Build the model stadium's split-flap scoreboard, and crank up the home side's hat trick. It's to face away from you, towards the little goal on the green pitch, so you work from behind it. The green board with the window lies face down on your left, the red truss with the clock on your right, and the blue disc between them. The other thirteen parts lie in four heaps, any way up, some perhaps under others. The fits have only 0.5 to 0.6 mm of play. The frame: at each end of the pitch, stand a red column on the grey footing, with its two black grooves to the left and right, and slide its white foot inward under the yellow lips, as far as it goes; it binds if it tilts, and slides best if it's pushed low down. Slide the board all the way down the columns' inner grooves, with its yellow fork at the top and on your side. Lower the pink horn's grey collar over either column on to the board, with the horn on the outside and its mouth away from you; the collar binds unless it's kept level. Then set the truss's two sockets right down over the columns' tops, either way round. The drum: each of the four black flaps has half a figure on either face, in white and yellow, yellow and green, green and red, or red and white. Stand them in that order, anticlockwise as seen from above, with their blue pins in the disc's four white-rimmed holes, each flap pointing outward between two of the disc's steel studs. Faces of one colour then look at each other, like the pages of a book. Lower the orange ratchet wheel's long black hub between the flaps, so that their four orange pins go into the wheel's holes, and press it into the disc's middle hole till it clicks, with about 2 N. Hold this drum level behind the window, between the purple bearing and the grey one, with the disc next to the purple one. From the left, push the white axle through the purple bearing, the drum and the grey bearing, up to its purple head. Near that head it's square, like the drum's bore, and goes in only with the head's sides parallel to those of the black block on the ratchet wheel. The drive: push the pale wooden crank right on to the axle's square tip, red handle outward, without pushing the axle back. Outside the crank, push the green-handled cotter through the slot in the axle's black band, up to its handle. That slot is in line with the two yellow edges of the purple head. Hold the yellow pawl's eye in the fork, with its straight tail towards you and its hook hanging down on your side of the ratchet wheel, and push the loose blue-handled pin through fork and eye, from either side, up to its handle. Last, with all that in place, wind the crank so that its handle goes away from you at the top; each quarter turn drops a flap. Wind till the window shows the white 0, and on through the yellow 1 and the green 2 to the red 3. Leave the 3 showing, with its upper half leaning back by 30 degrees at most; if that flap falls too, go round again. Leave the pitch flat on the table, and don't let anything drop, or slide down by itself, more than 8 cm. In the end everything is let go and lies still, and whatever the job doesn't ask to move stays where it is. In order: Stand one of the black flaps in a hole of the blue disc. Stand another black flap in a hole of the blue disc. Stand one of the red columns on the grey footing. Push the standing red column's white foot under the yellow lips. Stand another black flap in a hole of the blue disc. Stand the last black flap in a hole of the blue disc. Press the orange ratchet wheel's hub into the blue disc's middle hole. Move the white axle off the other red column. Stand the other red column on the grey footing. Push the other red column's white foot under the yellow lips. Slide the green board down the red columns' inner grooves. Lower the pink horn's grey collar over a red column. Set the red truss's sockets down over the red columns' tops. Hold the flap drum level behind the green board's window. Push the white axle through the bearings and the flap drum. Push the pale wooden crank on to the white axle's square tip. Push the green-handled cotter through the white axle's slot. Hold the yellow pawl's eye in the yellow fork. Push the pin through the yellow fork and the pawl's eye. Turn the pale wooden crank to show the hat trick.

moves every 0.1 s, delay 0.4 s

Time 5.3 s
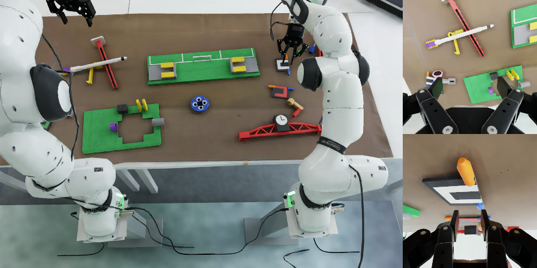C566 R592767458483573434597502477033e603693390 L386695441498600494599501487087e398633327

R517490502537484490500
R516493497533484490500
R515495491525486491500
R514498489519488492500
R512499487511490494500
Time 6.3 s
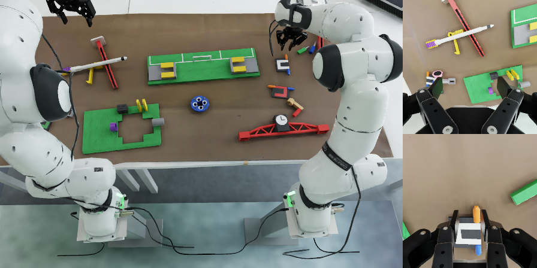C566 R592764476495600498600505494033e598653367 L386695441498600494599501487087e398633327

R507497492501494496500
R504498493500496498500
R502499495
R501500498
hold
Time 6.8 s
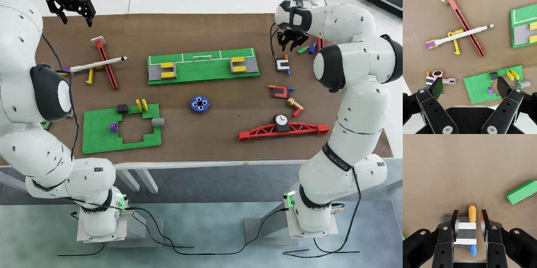C566 R594764475498600500600502498033e598651366 L386695441498600494599501487087e398633327

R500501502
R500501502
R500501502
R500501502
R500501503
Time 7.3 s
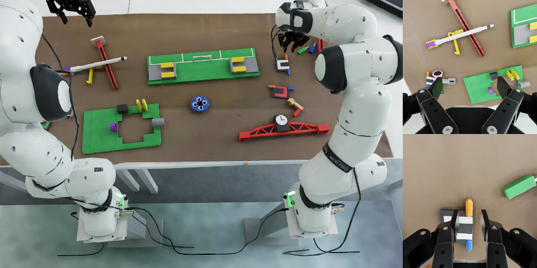C566 R595763473499600500600501501033e598650364 L386695441498600494599501487087e398633327

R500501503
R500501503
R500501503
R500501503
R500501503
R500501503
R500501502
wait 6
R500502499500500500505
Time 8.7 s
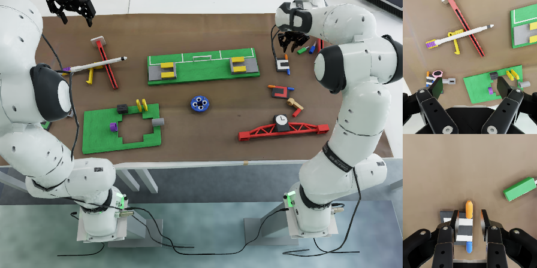C566 R595764474499600500600501501033e598650364 L386695441498600494599501487087e398633327

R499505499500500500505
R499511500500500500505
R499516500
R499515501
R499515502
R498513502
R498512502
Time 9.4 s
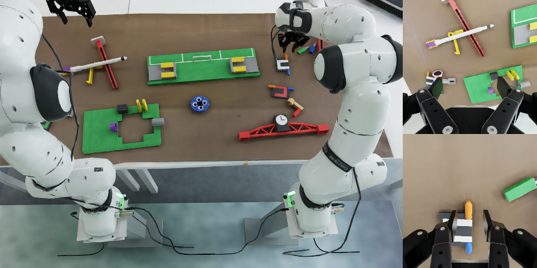C566 R595765474500600499600500501038e598651365 L386695441498600494599501487087e398633327

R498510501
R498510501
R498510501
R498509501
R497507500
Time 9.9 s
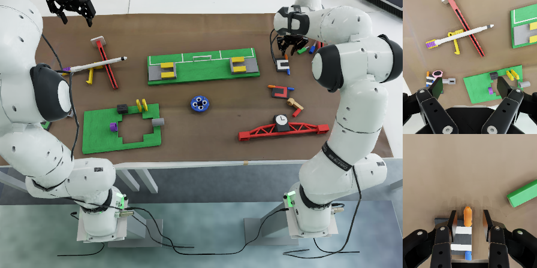C566 R595770474500600499600500501038e597653367 L386695441498600494599501487087e398633327

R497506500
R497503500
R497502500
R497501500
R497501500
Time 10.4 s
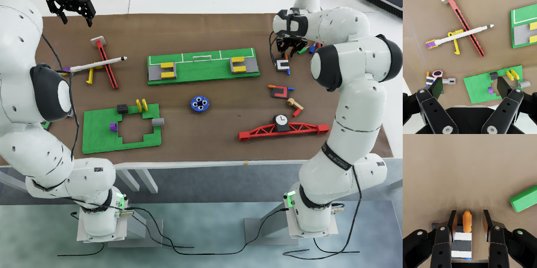C566 R596773474500600499600500501038e597654368 L386695441498600494599501487087e398633327

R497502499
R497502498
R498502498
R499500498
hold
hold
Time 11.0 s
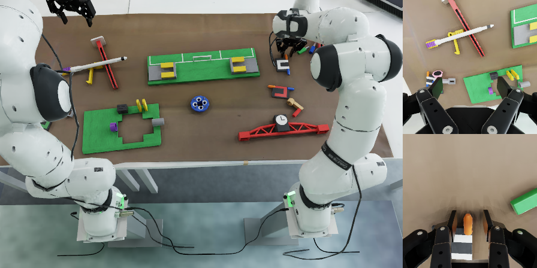C566 R595773475500600500600500501038e597654368 L386695441498600494599501487087e398633327

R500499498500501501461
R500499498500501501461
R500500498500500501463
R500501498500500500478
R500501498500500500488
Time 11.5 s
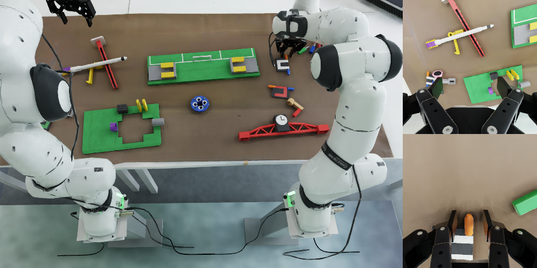C566 R595774475500600500600500501038e597654368 L386695441498600494599501487087e398633327

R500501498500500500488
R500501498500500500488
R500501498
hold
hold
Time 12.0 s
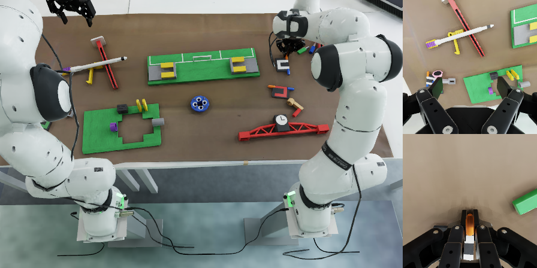C566 R595773475499600500600501501011e597654368 L386695441498600494599501487087e398633327

hold
R500497499
R500494499
R495483496499497502490
R491472494498495504490
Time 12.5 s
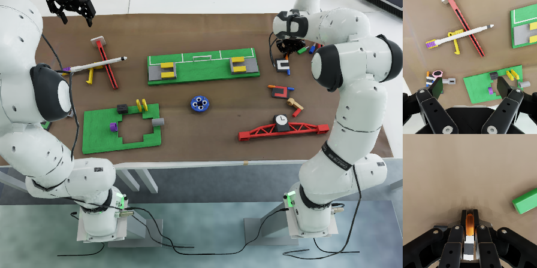C566 R595773474499600500600501500011e598653368 L386695441498600494599501487087e398633327

R480454487497489508490
R471438481497485512490
R460428473497479517490
R454424467497474521490
R449427461498471523490
R447431459499470525490
R444437458501469526490
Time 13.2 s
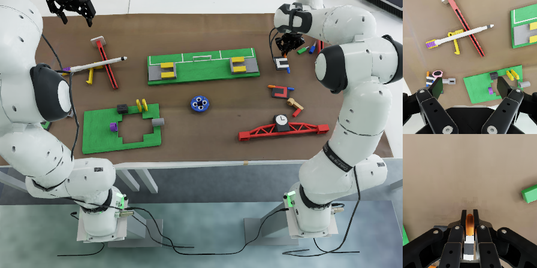C566 R589764471491600497599509510011e599649363 L386695441498600494599501487087e398633327

R442441457503469528490
R441447456506469530490
R440452454507469531490
R439459453510470532490
R438463452512471533490
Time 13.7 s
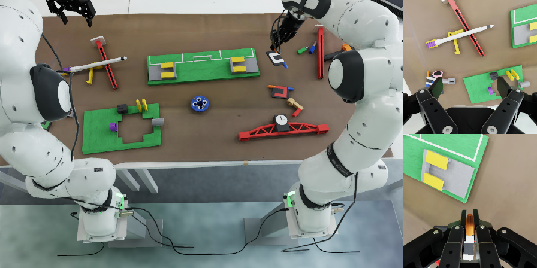C566 R569739456463592487582539542011e601641351 L386695441498600494599501487087e398633327

R438471452514473535490
R438476451516474535490
R439485451518477536490
R439490451519479537490
R439498451521481537490
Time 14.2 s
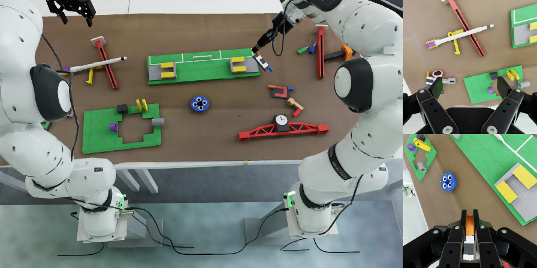C566 R545725439435572475538559571011e601637344 L386695441498600494599501487087e398633327

R438504451522483538490
R437512453523486538490
R435519455523488539490
R440523461520491536490
R445524468518492534490
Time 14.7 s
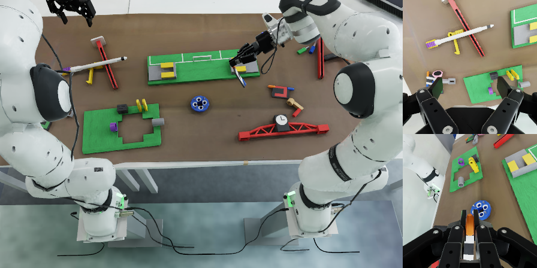C566 R522724421415541467490548587011e599636341 L386695441498600494599501487087e398633327

R458518479514494527490
R468511489510496522490
R480500499506497514490
R487492505504498509490
R491486508503498506490
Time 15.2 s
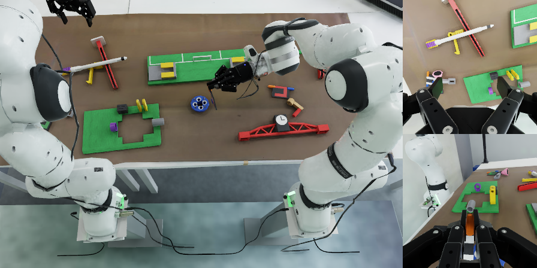C566 R501734402408512464465513593011e596640349 L386695441498600494599501487087e398633327

R492484509502498505490
R492485508501498505490
R492486507501498505490
R493489506501498504490
R495494504
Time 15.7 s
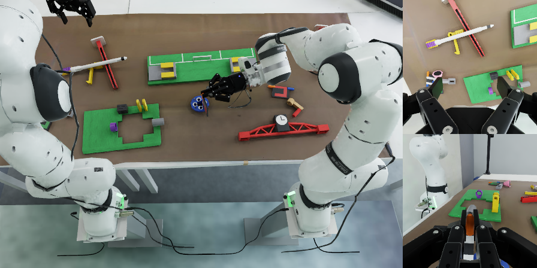C566 R497740398407503463463504593011e595644356 L386695441498600494599501487087e398633327

R497499503
R499502501
R500503501
R501502500
hold
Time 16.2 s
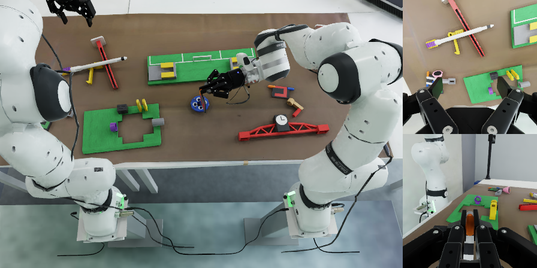C566 R495735400408500461461500592011e595645356 L386695441498600494599501487087e398633327

hold
hold
hold
hold
hold
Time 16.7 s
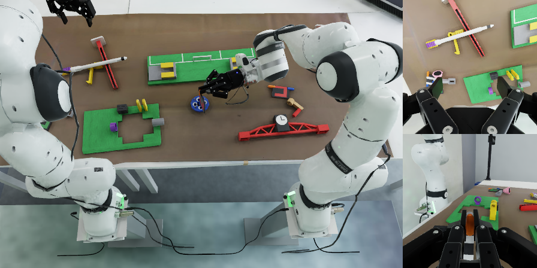C566 R494736400408499461461501592011e595646358 L386695441498600494599501487087e398633327

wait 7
R501501498
R501501498
R501502498
R501502498
R501504498
R500506498
R500508499
R499510499500501500490
R499511500
R499511501
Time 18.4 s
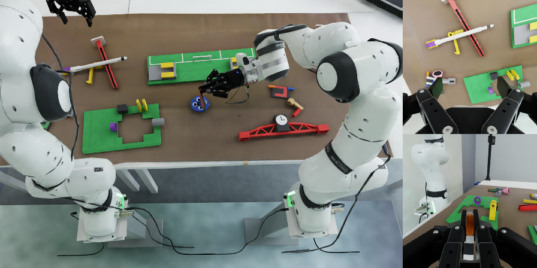C566 R495736400408499461461501592011e595645358 L386695441498600494599501487087e398633327

R498511502
R497510504
R497509504
R497509504
R497509504
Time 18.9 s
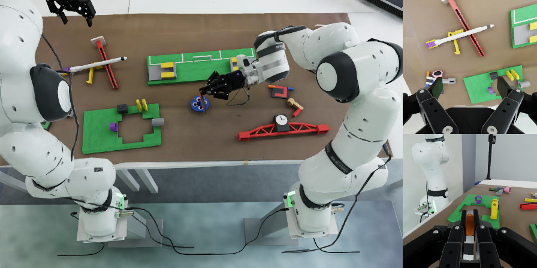C566 R495737399408499461461501592011e595645358 L386695441498600494599501487087e398633327

R497508504
R497508504
R497505505
R497502505
R497499505
R497498504
R498498502
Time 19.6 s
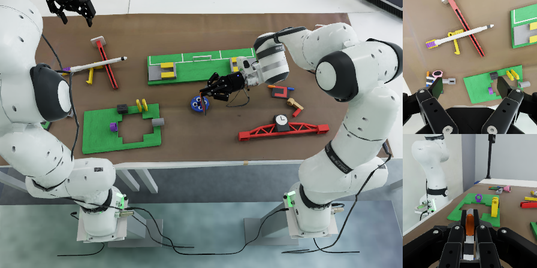C566 R495739399408499462462501592011e594646359 L386695441498600494599501487087e398633327

R498498501
hold
hold
hold
R500500500
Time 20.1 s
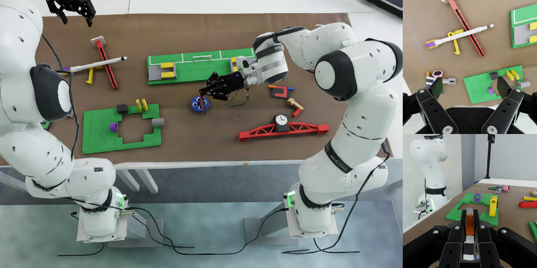C566 R495740400408499462462501592011e594647360 L386695441498600494599501487087e398633327

hold
R500502500
R501503500
R501503500
R501504500
R501503500
R501502500
R501502500
hold
R501504500
R501506500
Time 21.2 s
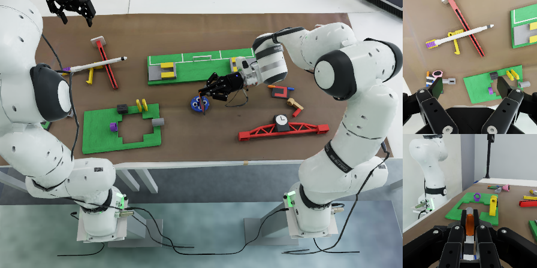C566 R494741400407499462462501592011e594647360 L386695441498600494599501487087e398633327

R501508500
R501510500
R500509501
R501508501
R501507501
R501505500
R501503500
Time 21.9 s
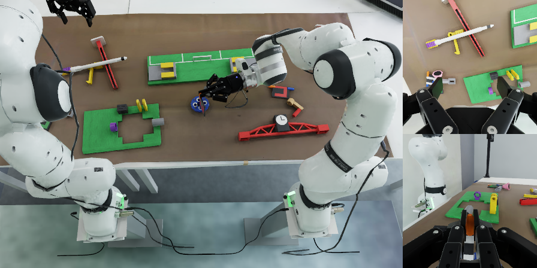C566 R494743400407499462462502593011e594648361 L386695441498600494599501487087e398633327

hold
hold
hold
R501501500502500500514 L497500497501497500500
R501501500501500500513 L494501494502493500500
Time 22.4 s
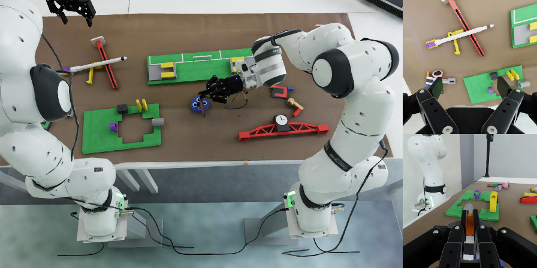C566 R494745400407499463463502593011e594649363 L386695441498600494599501487087e398633327

R501501500501500499513 L488502487506484499500
L482503479509477498500
R502500500 L476504468512468497500
R503500499 L473505457514462495500
R509498501 L472508451515459493489
R515496503 L472511449515458491489
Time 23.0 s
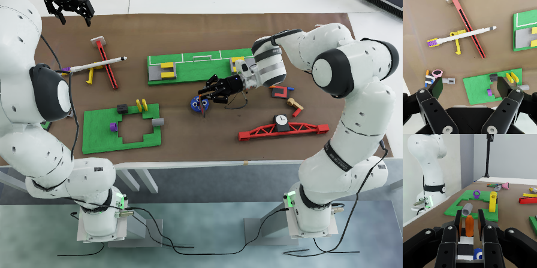C566 R494745400407499463463501593024e594650363 L384696441498600495600502495087e398632325

R529492506500499498500 L473515449515457490480
R542487508501498496500 L474518451515457489490
R558478508501498491500 L475521452514458487480
R570471507501498485500 L475523453514458486489
R578464504501499478500 L475525454514458484480
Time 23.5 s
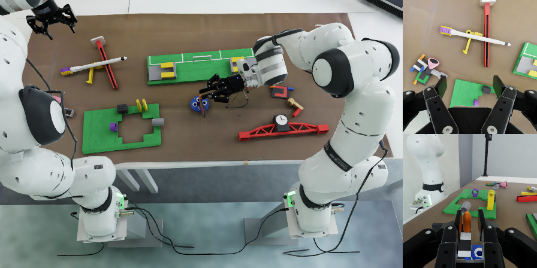C566 R496745402407500464464501593024e595649363 L371698431501599511591494541076e400630307

R581459499502499473500 L475526455513458483491
R582458494503500470500 L476528456513459482481
R582459491503502468500 L477530457513460481490
R582463491504503467500 L477532458512460479486
R582467493504504466500 L477533458512461478495
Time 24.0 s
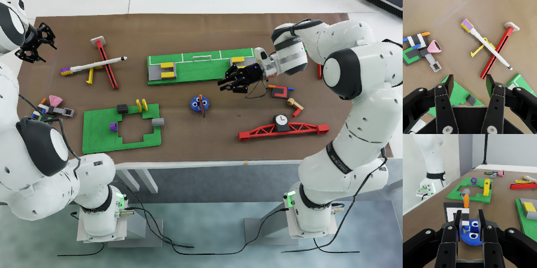C566 R517741410408514464464502593024e600644355 L358705416505596528555474579051e404632289

R582470495504505467500 L477535459512461477500
R582471497504506467500 L477536460511462476500
R582471500505506467500 L477539461511463474500
R583470502505506467500 L477540462510463473500
R583469503505507468500 L476543464510464472500
